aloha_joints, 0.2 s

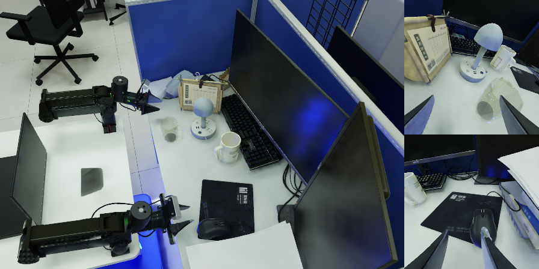R joints -2 8 1 -8 -5 6, 245 -295 115, 96 7 -29, 3 -99 -13, 44. L joints -2 1 1 -10 16 -18, 233 243 120, 92 -33 -22, -23 -90 37, 89. Camera 178 -733 1075, 16 62 -77, 97 -25 0
[-0.038, 0.010, 0.015, -0.180, 0.283, -0.309, 1.00, -0.032, 0.136, 0.024, -0.138, -0.091, 0.111, 0.50]

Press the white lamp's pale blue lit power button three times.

[-0.038, 0.010, 0.015, -0.180, 0.283, -0.309, 1.00, 0.118, 0.287, 0.067, -0.041, -0.050, 0.205, 0.00]
